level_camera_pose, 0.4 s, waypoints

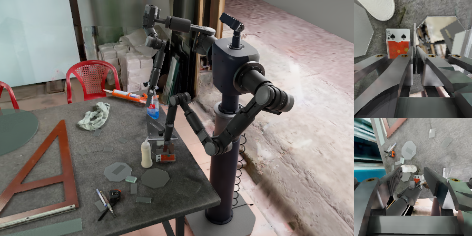R -163 994 1584, -25 86 -45, -2 46 89, 47. L -70 1252 1512, -16 99 0, -3 0 100, 2. Camera 1302, 0 56 83, 100 0 0
R459748646475586455498546589047 L483813628484599500497500600002

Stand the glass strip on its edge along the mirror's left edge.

R460749646475586455498546589049 L483814628483599500497500600000
